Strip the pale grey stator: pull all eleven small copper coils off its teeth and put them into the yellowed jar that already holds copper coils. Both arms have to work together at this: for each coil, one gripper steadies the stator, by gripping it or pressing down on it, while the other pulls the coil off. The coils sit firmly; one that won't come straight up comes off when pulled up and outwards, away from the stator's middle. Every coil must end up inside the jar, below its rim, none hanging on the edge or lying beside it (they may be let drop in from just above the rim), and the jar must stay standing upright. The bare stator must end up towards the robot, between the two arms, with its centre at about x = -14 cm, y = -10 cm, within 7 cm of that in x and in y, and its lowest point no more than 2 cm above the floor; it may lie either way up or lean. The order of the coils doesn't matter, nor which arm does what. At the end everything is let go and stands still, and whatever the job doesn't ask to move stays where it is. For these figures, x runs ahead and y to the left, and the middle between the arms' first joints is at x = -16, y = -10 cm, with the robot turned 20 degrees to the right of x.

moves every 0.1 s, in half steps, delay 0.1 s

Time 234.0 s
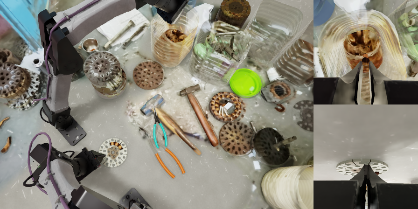C571 R452698268518597517440497580000 L519649383554573541561500420011

R508518485490500498500 L499454520509496489490
R509518483490502498500 L501464513509498492490
R508518485490502498500 L503470506507498493490
R508518485490502498500 L503472506507500493490
R508518485490500498500 L503472506507500493490
R508518485490500498500 L503472506507500493490
R508518485490500498500 L503472506507500493490
R508518485490502498500 L503472506507500493490
R508518485490500498500 L503472506506500495490
R508518485490500498500 L501474504506500495490
R508518485490502498500 L501474504506500495490
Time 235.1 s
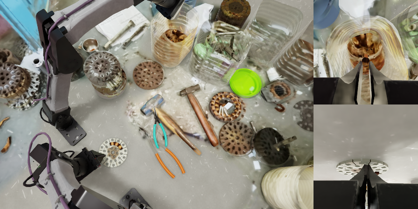C571 R452698268518597517440497580000 L519646385555571543562500421011

R508518485490500498500 L500480503504498496490
R508518485490500498500 L500482503504500496490
R508518485490500498500 L500482503504500496490
R508518485490502498500 L500482503504500496490
R508518485490500498500 L500482503
R508518485490500498500 L500482503
R508518485490502498500 L500484503
R508518485490502498500 L500488503
